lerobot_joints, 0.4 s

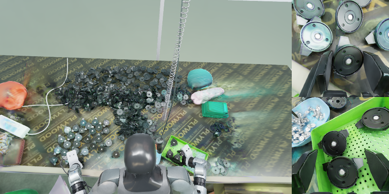R joints 12 -24 -21 -14 11 26 71, 171 -188 37, 49 68 -55, 61 -71 -35, 69. L joints 19 39 37 -10 -44 47 -3, 162 396 12, 59 28 -76, 38 -93 -5, 43. Camera -143 1 1114, 57 -2 -82, -2 -100 1
{"right_j1.pos": 11.9, "right_j2.pos": -24.4, "right_j3.pos": -20.8, "right_j4.pos": -13.6, "right_j5.pos": 11.4, "right_j6.pos": 26.3, "right_j7.pos": 71.0, "right_grip.pos": 84, "left_j1.pos": 19.0, "left_j2.pos": 39.3, "left_j3.pos": 36.7, "left_j4.pos": -9.9, "left_j5.pos": -44.5, "left_j6.pos": 47.3, "left_j7.pos": -3.4, "left_grip.pos": 52}

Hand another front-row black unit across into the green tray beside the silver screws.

{"right_j1.pos": 12.1, "right_j2.pos": -24.7, "right_j3.pos": -21.3, "right_j4.pos": -14.4, "right_j5.pos": 11.8, "right_j6.pos": 27.0, "right_j7.pos": 71.2, "right_grip.pos": 84, "left_j1.pos": 21.5, "left_j2.pos": 41.2, "left_j3.pos": 44.6, "left_j4.pos": -19.1, "left_j5.pos": -52.8, "left_j6.pos": 58.7, "left_j7.pos": 0.4, "left_grip.pos": 0}
